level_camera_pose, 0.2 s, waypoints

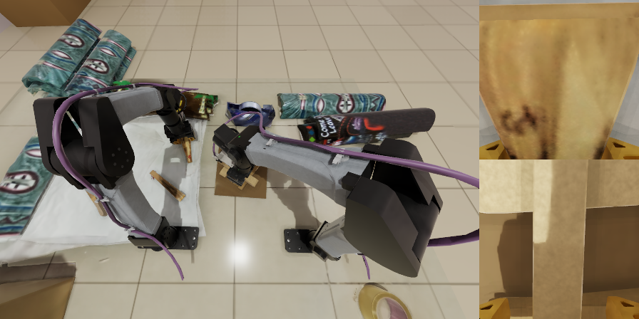R 5 521 167, -5 100 3, 52 0 85, 50. L -245 544 331, 0 100 -1, 95 0 30, 43. Camera 563, 0 92 40, 100 0 0
R501630292495600503552500585050 L439636333500600499595500530043

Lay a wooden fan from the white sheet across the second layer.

R503615293495600503553500585049 L439635333500600500596500530038
